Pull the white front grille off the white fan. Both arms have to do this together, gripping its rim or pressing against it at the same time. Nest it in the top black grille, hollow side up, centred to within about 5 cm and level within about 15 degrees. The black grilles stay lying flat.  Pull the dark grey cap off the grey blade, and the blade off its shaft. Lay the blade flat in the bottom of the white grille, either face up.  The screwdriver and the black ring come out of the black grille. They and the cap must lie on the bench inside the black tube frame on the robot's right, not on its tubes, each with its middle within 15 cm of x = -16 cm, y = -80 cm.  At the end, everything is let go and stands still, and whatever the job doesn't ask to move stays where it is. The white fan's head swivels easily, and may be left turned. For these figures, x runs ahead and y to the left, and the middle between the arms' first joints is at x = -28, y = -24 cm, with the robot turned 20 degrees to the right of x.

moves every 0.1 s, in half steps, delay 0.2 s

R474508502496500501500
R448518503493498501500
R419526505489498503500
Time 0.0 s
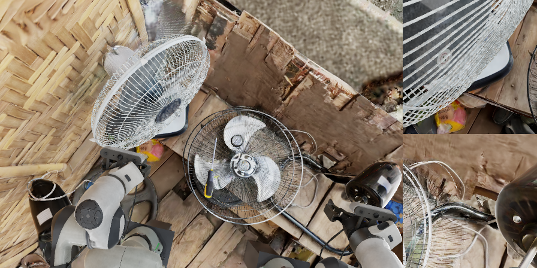C583 R621772226509588547597502476088e570725084 L446773266511589543597500476088e427724117

R402530508489500505500
R395530506487500507500
R421522504491502505500
R424520504490502507493
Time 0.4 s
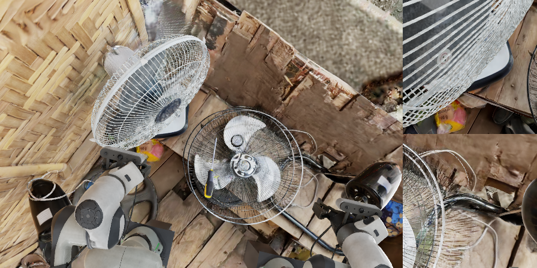C583 R614775227509590543597501477088e571724084 L446773266511589543597500476088e427724117

R421522504490502507493
R408528505487502507494
R425522506490502507500
R422524505487502507500
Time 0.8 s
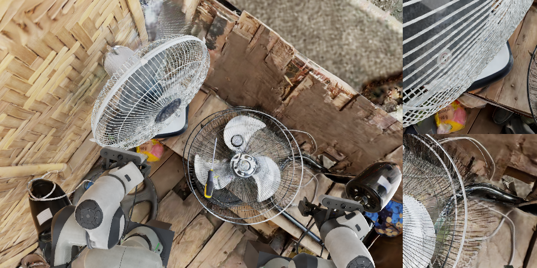C583 R602779228508592539598501478081e572724084 L446773266511589543597500476088e427724117

R418526507486502508500
R405528508486500508500
R423520507487500507500
R421518510487502507495
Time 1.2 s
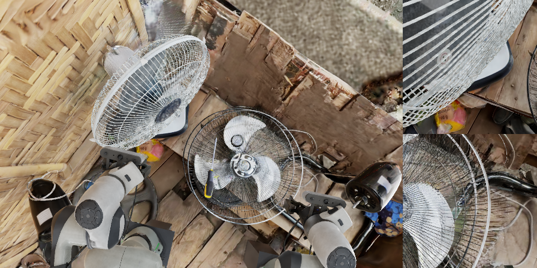C583 R590784228507594534598501479081e574722085 L446773266511589543597500476088e427724117

R415518510486502508495
R402520511486502508495
R421516510487502507500
R418516510487502507500
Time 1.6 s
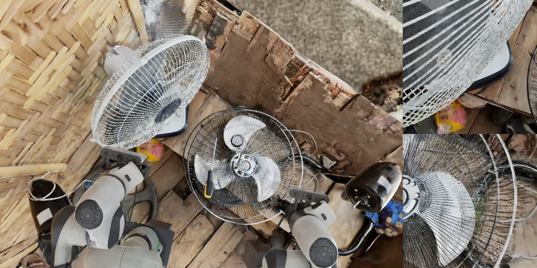C583 R579788229505595529598501480076e576718089 L446773266511589543597500476088e427724117

R413518511486502508500
R402522511484502507500
R421518510487502507500
R416520511487502507495
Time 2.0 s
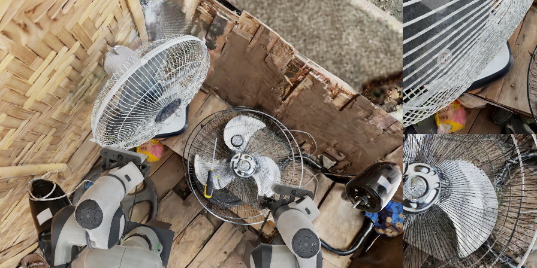C583 R568791230504597525598501481076e577714094 L446773266511589543597500476088e427724117

R411520511486502508495
R401522512486502508500
R418518512489502508500
R415520512487502507500
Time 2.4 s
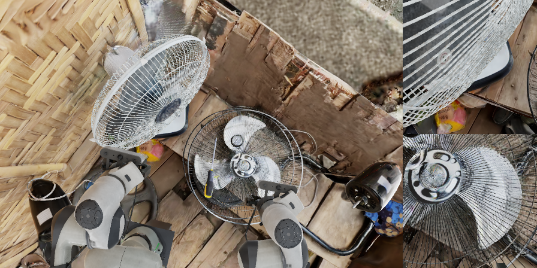C583 R557794230503598519598500482071e577709100 L446773266511589543597500476088e427724117

R411522514486502508500
R398524515486502508500
R415518512489502508500
R412522512489502508495
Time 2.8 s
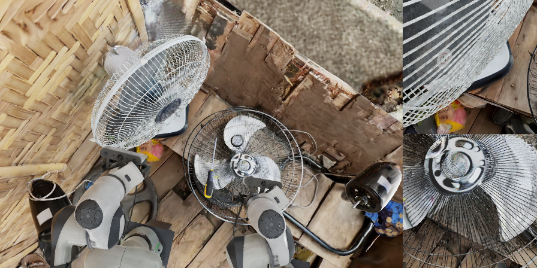C583 R548798231502599514598500483071e576705107 L446773266511589543597500476088e427724117

R408524514487504510495
R398528512486504508495
R415520510487504507500
R413526511489502508500
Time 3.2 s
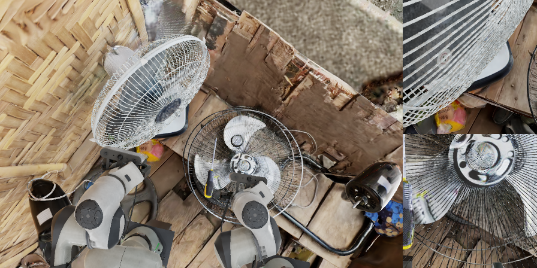C583 R537801232501600509599501484066e576702116 L446773266511589543597500476088e427724117

R413532514490502507500
R412536515490504507500
R426530513491504505500
R439532514493504504500
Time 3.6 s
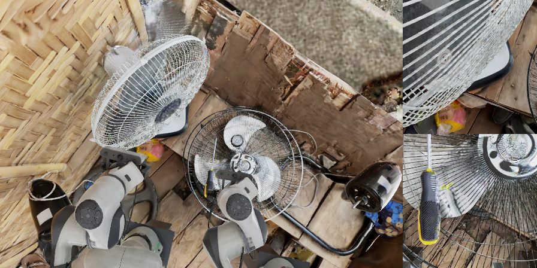C583 R524806233498600504599502485066e575699127 L446773266511589543597500476088e427724117

R452530516496504501500
R461528518
R469524516
R473520515
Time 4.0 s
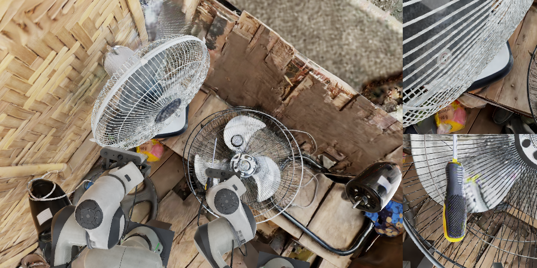C583 R515811233496600501599504484066e574697136 L446773266511589543597500476088e427724117

R478516515
R481514515
R483512514
R483512514
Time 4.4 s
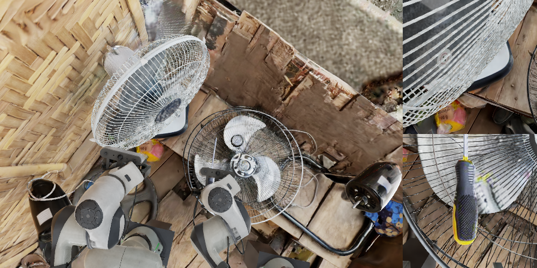C583 R511815233496600501599504484066e573697141 L446773266511589543597500476088e427724117

R483512514
R486508514
R490504513
R495500513
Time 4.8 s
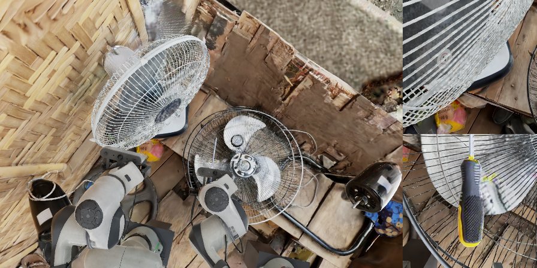C583 R509817233496600501599504484066e573697143 L446773266511589543597500476088e427724117

R497498514
R498498513
R497498511
R497498511
R497498511
R497498511
R497498511
R497500508
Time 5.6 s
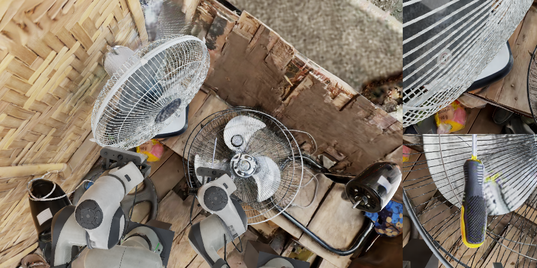C583 R508817233496600500599504484066e573697145 L446773266511589543597500476088e427724117

R497500506
hold
hold
hold
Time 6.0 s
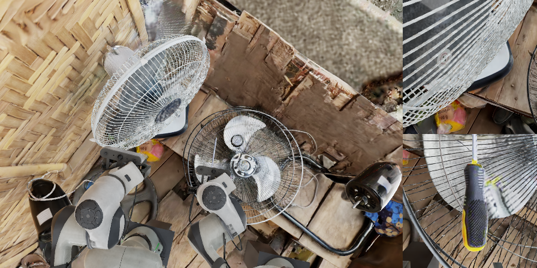C583 R508817235496600501598504483066e573697146 L446773266511589543597500476088e427724117

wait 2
R507516507
R511532514
R518558524
R521580530499502501500
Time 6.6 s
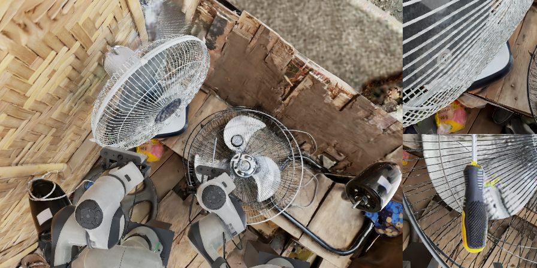C583 R508818235497600501598503483066e573697147 L446773266511589543597500476088e427724117

R515570522
R514574520
R514572523
R511556517499502501500
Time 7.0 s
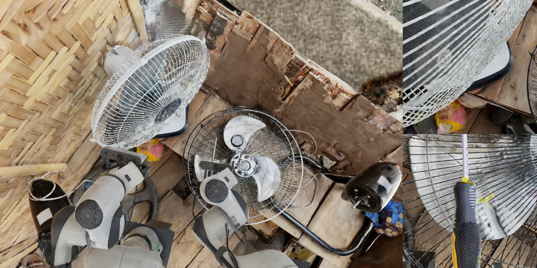C583 R511826240497600501598503482066e574698156 L446773266511589543597500476088e427724117

R510556513
R510550510
R508544509
R506540506
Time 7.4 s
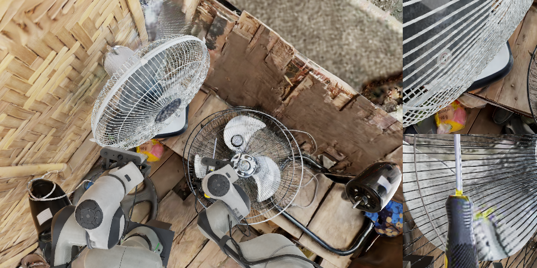C583 R513835243497600500598503482066e576700166 L446773266511589543597500476088e427724117

R503536503
R500532500
R499528499
R497520497
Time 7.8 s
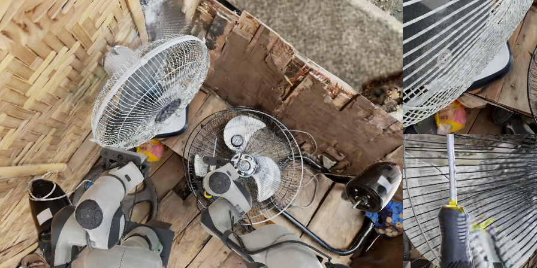C583 R514841244497600500598503481066e577702172 L446773266511589543597500476088e427724117

R497518497
R497518497
R500522497
R499518496
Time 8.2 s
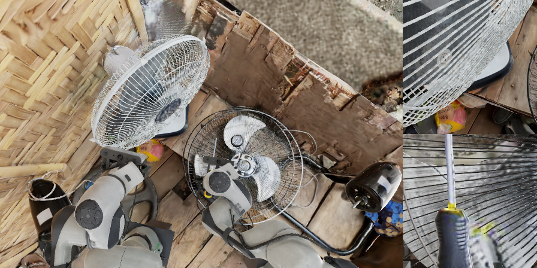C583 R513844244496600500598503481066e578703175 L446773266511589543597500476088e427724117

R499514496
R499508496
R500506497501500499460
R500504497501500499460
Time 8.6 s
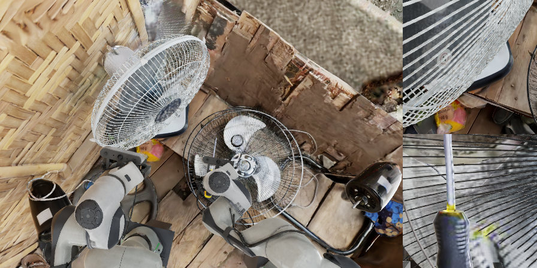C583 R513845244496600500598504481066e578704177 L446773266511589543597500476088e427724117

R500504497501500499460
R500504497501500499460
R500504497501500499469
R502504496500500500469
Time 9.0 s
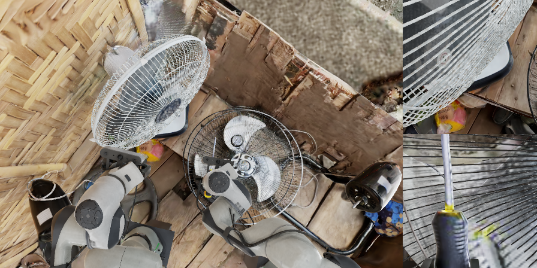C583 R513846244497600500598503481031e578704177 L446773266511589543597500476088e427724117

R502504496500500500469
R502504496
R502504496
R502504496
R502504496
R502504496
R502504496
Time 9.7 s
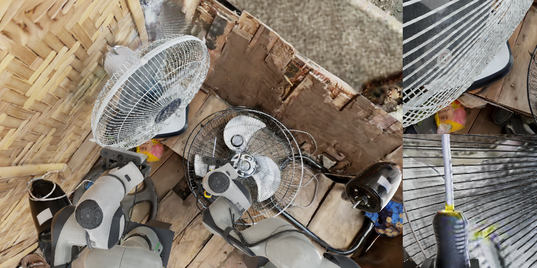C583 R513846244497600500598503481031e578704177 L446773266511589543597500476088e427724117

R502504496
R502504496
R503502494
R503502494
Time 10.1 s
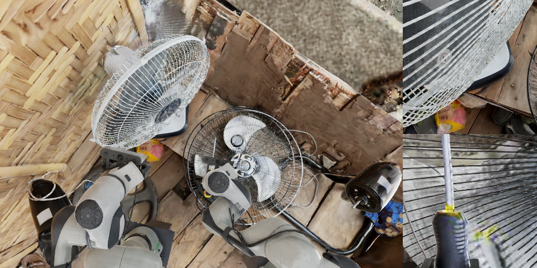C583 R513846244497600500598503481031e577704177 L446773266511589543597500476088e427724117

R503502494
R503502494
R503502494
R503474494
R503446494
R503398494
R507356496
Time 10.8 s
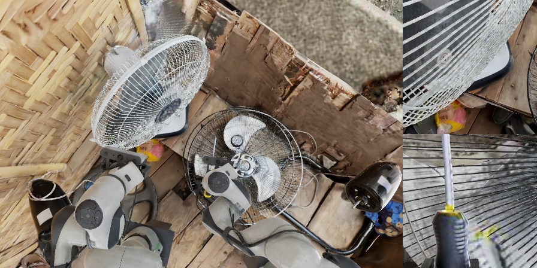C583 R513845244496600500598504480031e577703176 L446773266511589543597500476088e427724117

R536334488504486496490
R564330477507476496490
R563376476507478496490
R578418469507476496490
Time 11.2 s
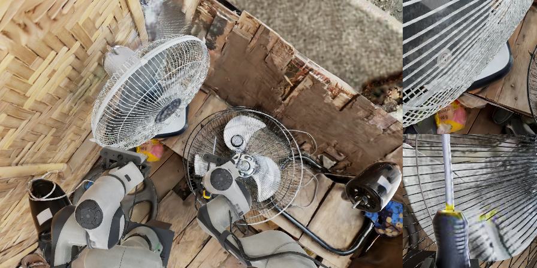C583 R512833244494600497598505480031e576700167 L446773266511589543597500476088e427724117

R587452464504474496490
R597468457501470499490
R577474465501476499490
R576476463503474500490
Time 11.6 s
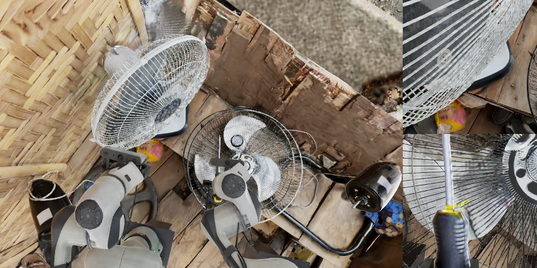C583 R523818241496600499600504493031e575697146 L446773266511589543597500476088e427724117

R576478458503470500490
R583480451501466501490
R570480458501474501490
R572478456503474503490
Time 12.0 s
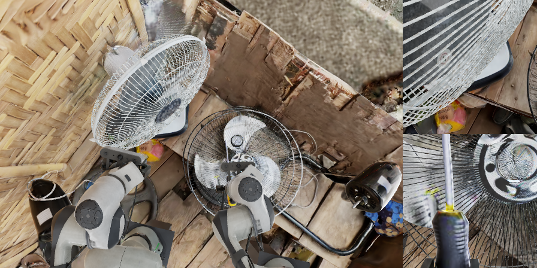C583 R535817237496600498600504506031e576697137 L446773266511589543597500476088e427724117

R573478455503470503490
R582480452503466503490
R566480459503472503490
R567480458503472503490
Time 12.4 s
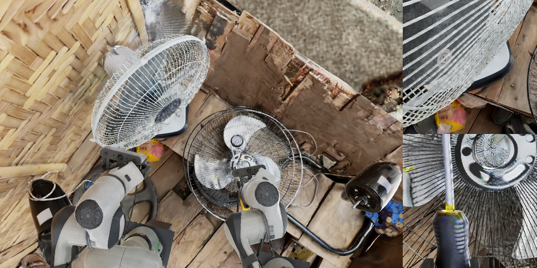C583 R545817233496600497598504517031e577698131 L446773266511589543597500476088e427724117

R572480456503470503490
R582480452501466501490
R569482459503472500490
R574482459504470499490
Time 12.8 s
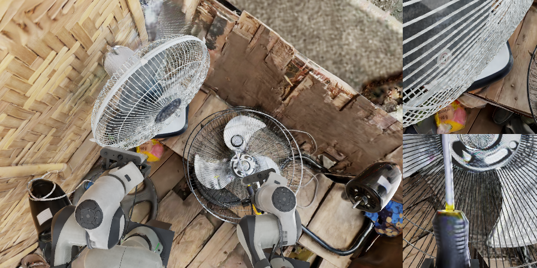C583 R557817228494600496595506532031e579699123 L446773266511589543597500476088e427724117

R581482458504468496490
R593482455503464497490
R577482462503472497490
R580482462503472497490
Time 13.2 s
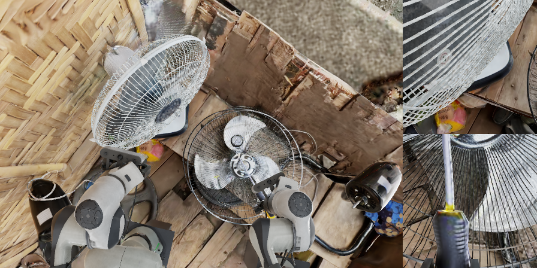C583 R567817223494600495589508544031e581701117 L446773266511589543597500476088e427724117

R586482459504468496490
R599484455503466497490
R583484462503472497490
R583484459503476497490
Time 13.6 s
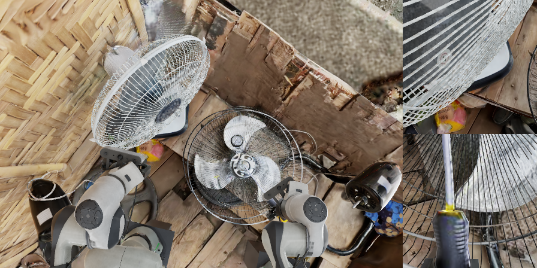C583 R577816219494600495582508556031e582702112 L446773266511589543597500476088e427724117

R586484456503474497490
R594484451503474497490
R577484456503478497490
R576484452503484497490
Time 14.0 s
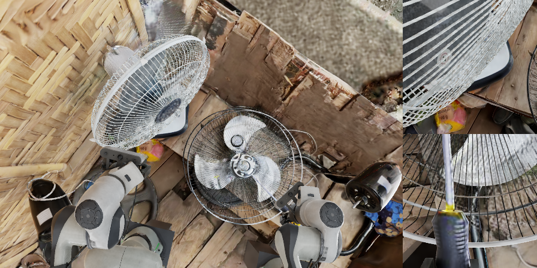C583 R589816215494600494575509565031e583704108 L446773266511589543597500476088e427724117

R579486446504486496490
R587486441504488496490
R573486449504490496490
R572488445504494496490
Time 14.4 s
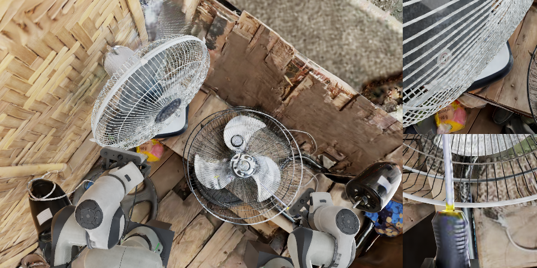C583 R599816209494600493570509570031e582707104 L446773266511589543597500476088e427724117

R575488442504498496490
R583490434
R568488443
R569490442502500496490
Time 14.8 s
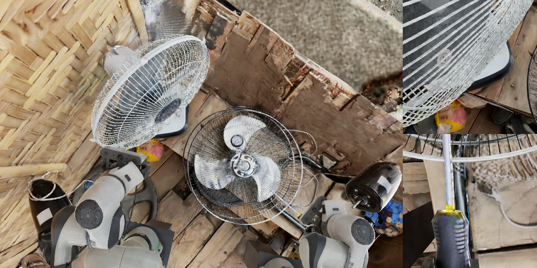C583 R610817203494600494570509571031e579709100 L446773266511589543597500476088e427724117

R571492441
R579496435502502496490
R565494443
R566502445
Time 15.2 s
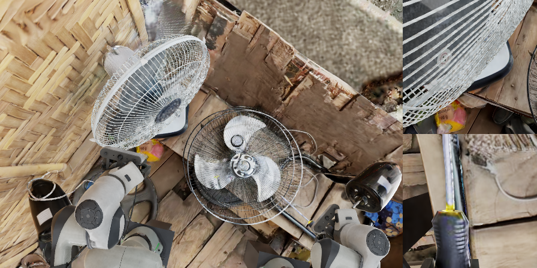C583 R620817196493600494571509570031e575711098 L446773266511589543597500476088e427724117

R570510446503498494490
R579518444503496494490
R565516455503496494490
R562532463502494496490
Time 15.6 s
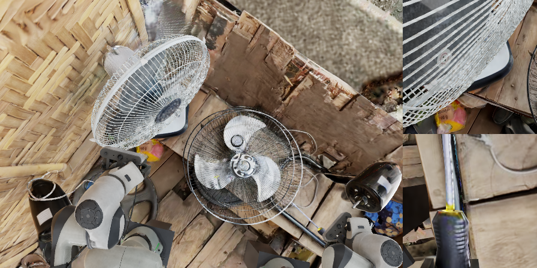C583 R629819189493600495573508568031e572712098 L446773266511589543597500476088e427724117

R561550472500490494490
R568566473497488494490
R556556474496490496490
R550564480494488497490e555452569
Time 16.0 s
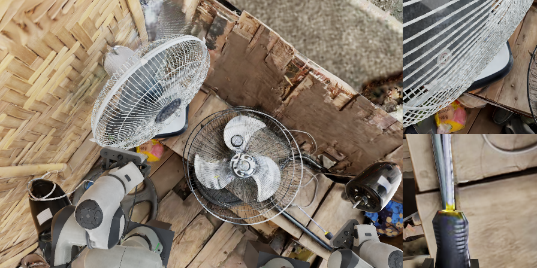C583 R637824185495600499572505569031e572711100 L446773266511589543597500476088e427724117

R547572488496484496490e568452579
R545582495496482496490
R533566496497484497490
R531572498494486497490
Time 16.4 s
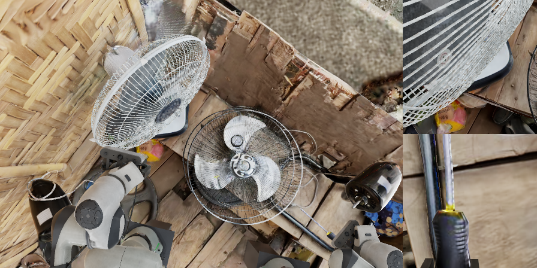C583 R643834184496600499570503572031e579705109 L446773266511589543597500476088e427724117

R531578501494486497490
R531570501494486497490
R528572498494488497490
R527568499494490497490
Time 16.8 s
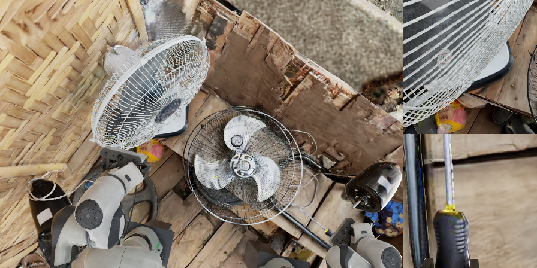C583 R645845185497600500567502574031e589699121 L446773266511589543597500476088e427724117

R525558501494492497490
R523550500494494500490
R521542502494494500490
R518534502497494500490
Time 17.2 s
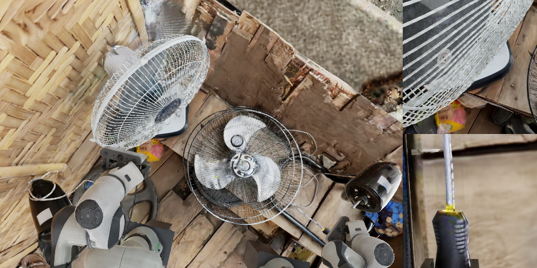C583 R646855185498600499565502576031e599697137 L446773266511589543597500476088e427724117

R517526500499494499490
R514522500
R511518500
R510518502
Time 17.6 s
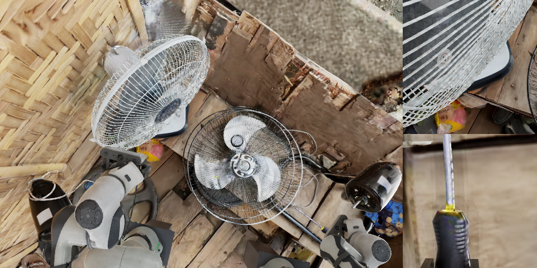C583 R648861185498600498565503576031e603698148 L446773266511589543597500476088e427724117

R510518502
R510516502
R508512500
R508506503
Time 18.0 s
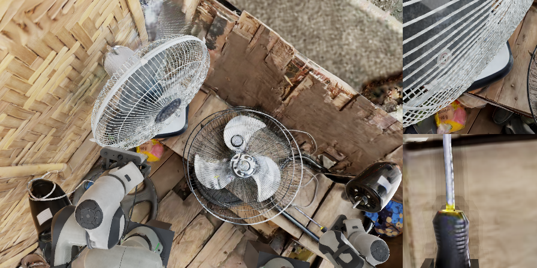C583 R648863185498600498565503576031e605698154 L446773266511589543597500476088e427724117

R506502506
R505500509
R504500507
R504500507
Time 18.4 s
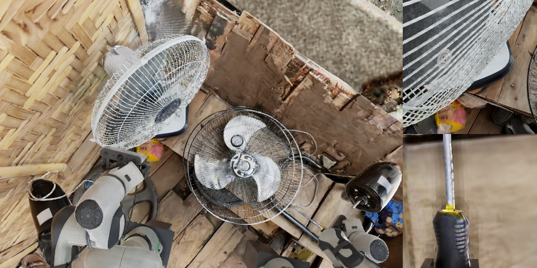C583 R648864184498600497565503576031e605699157 L446773266511589543597500476088e427724117

R504500507
R504500507
R504500507
R504500504
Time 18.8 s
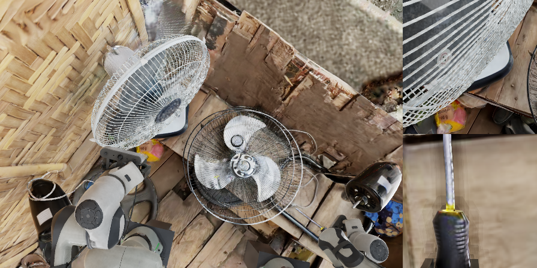C583 R648864184498600498565503576031e605699157 L446773266511589543597500476088e427724117

R504500502
hold
R501500499499500501520
R501500499500500500520
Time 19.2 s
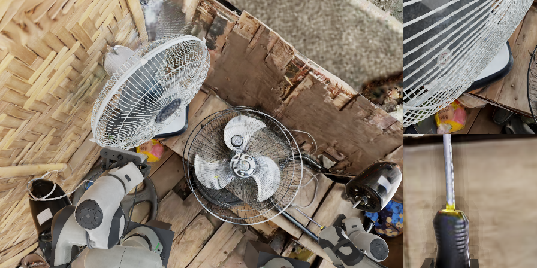C583 R649864185498600498563503578031e605699158 L446773266511589543597500476088e427724117

R501500499500500500520
R500500497499500501512
hold
hold
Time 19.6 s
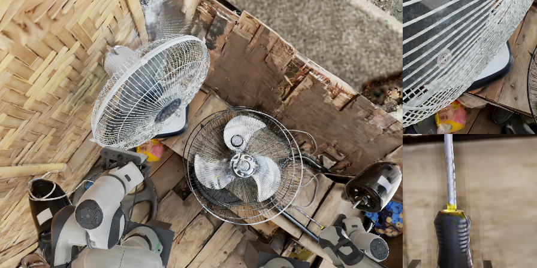C583 R649864185498600498563503578051e605699158 L446773266511589543597500476088e427724117

hold
hold
hold
hold
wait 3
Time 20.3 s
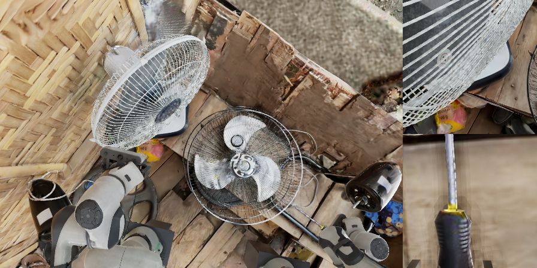C583 R649865185498600497563504578051e605699158 L446773266511589543597500476088e427724117

hold
hold
R500470500
R499442499
R494408497503506500500e446486308
